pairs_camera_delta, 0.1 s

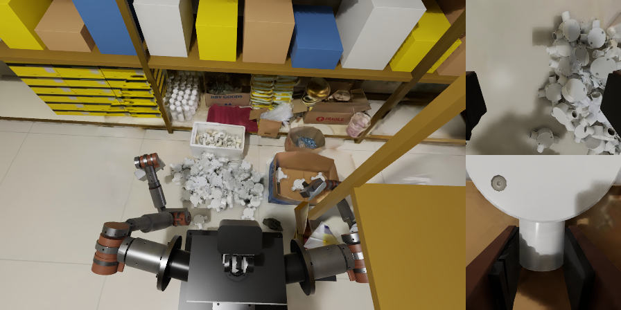R 487 238 1659, -20 25 95, 76 -57 31, 24. L -437 97 1377, -3 22 98, 78 -60 16, 72. Camera 1607, 2 -47 -88

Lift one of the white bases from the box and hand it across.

R: position x=+1 y=-4 z=-9 rotation rx=-0.3 ry=+0.2 rz=+0.3 grip=-24
